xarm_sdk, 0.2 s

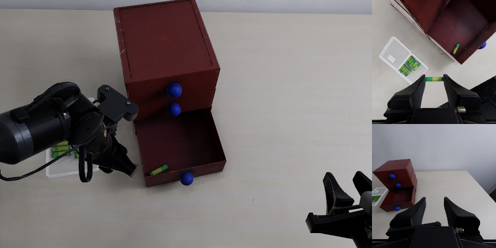R 175 -286 244, 91 8 -41, 8 -100 -2, 41. L 248 111 122, 13 -2 -99, -55 -83 -6, 41. Camera 14 -19 722, 46 -3 -89, 3 -100 5
right.set_servo_cartesian([174.9, -285.7, 244.0, -177.5, -65.7, 2.1])
right.set_gripper_position(350)
left.set_servo_cartesian([248.1, 111.2, 121.9, -176.8, -6.8, -33.7])
left.set_gripper_position(353)

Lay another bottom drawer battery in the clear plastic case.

right.set_servo_cartesian([174.8, -285.7, 244.0, -177.4, -65.7, 2.0])
right.set_gripper_position(358)
left.set_servo_cartesian([255.2, 140.6, 109.3, -182.3, -8.2, -5.2])
left.set_gripper_position(259)
